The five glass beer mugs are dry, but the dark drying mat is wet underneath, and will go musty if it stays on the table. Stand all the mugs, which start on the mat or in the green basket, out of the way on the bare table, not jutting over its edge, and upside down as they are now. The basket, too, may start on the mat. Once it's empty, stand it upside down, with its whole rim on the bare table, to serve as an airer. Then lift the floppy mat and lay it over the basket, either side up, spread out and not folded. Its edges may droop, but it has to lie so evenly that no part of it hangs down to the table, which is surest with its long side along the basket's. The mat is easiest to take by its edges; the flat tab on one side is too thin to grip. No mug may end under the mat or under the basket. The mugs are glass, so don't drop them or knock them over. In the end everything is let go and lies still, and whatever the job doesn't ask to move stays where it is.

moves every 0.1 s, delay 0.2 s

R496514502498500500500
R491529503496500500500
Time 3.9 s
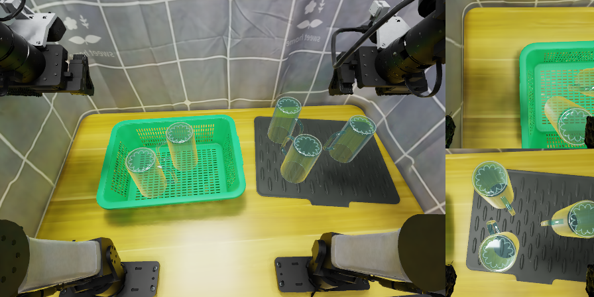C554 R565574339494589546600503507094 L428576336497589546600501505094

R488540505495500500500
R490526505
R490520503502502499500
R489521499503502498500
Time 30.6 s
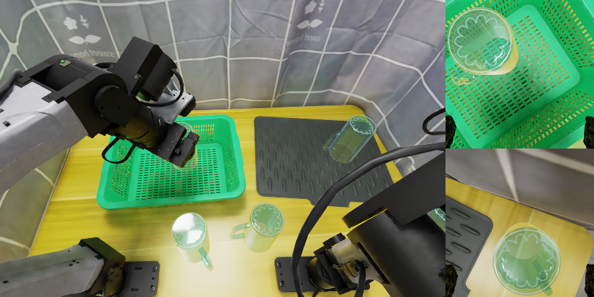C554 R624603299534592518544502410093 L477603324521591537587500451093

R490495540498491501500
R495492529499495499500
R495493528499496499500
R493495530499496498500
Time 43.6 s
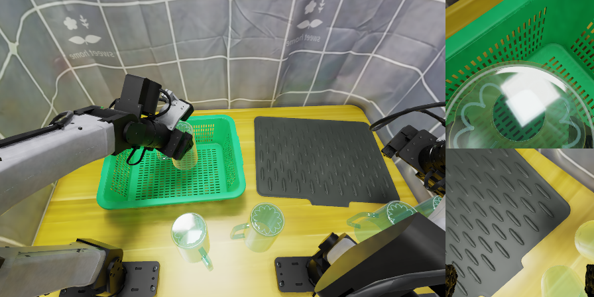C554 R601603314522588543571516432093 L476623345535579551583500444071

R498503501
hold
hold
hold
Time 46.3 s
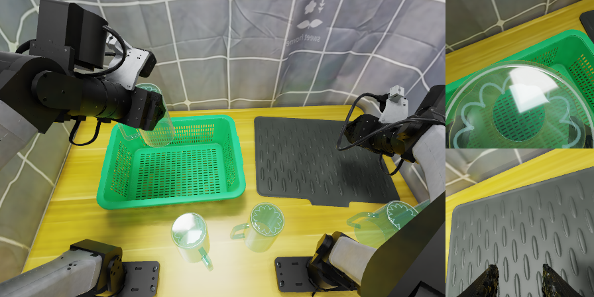C554 R581609345483566573594533492034 L463587336523574564594501465071

R466491519518479501500 L465515470493477501500
R465491516518478501500 L464514469493477500500
R463490513518478501500 L464513470493476500500
R463490511518478501500 L465514470493476500500
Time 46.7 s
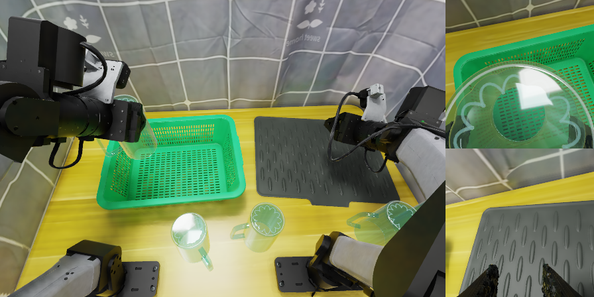C554 R571610350467555577593534516034 L453588329510575566599500485071

R461491507518478501500 L467515470492477501500
R461490504518477502500 L467515470492477501500
R462490500518477502500 L467514470492477501500
R462490497518477502500 L467514470492477500500
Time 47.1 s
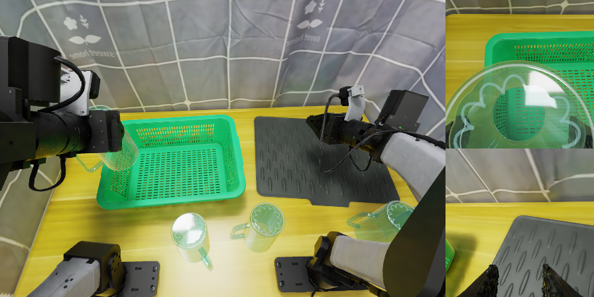C554 R559609353449543574586531540034 L443588321496574567600499507071

R462490493518477502500 L468514470493477500500
R462490490518477502500 L470514470493478500500
R464491487518478503500 L471514471493478500500
R465492484518478503500 L471513472492478500500
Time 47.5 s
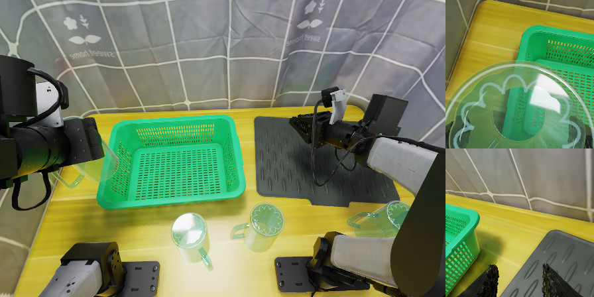C554 R548609351432532567574525563034 L434588314482574565596498529071

R466494482517478503500 L470513473492478500500
R467494481517477503500 L470512473493479499500
R469498481517478504500 L469514474494480499500
R471502480517478504500 L470516475494482499500
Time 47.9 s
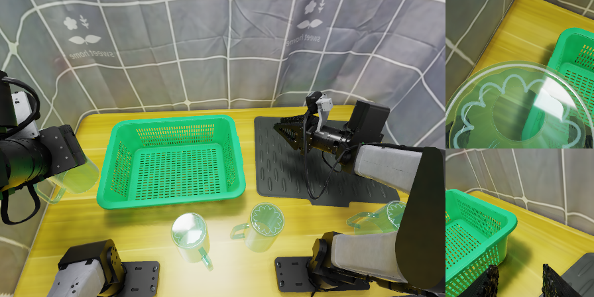C554 R537609347418521554557517580034 L424589308468575558587498550071

R474509481515480504500 L475521479494487498500
R477510484515482503500 L478524483495490498500
R482515489512486502500 L483527489497494498500
R486518493510490502500 L486528494499497499500
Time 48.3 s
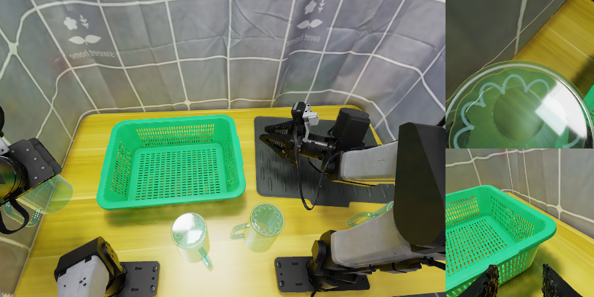C554 R528613341408512538539508592034 L413594299454577545570501571071

R490522494508494502500 L491528499
R492525492506497501500 L494528502
R495512493506499501500 L498528504501504500500
R497499496506500500500 L500528504502504500500
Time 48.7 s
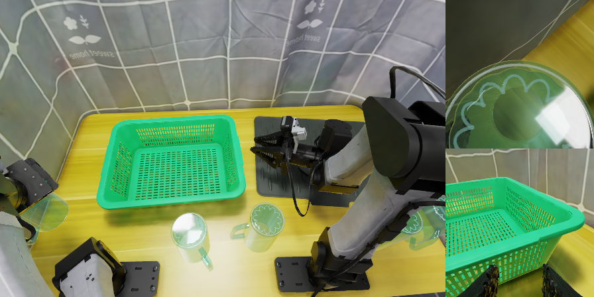C554 R523621339405509529529503596034 L409602294451579538563502577071

R499493500505500500500 L501528504502503500500
R500496500 L500527504501503500500
R500497500 L500524504501503500500
R500498500 L500519504501503500500
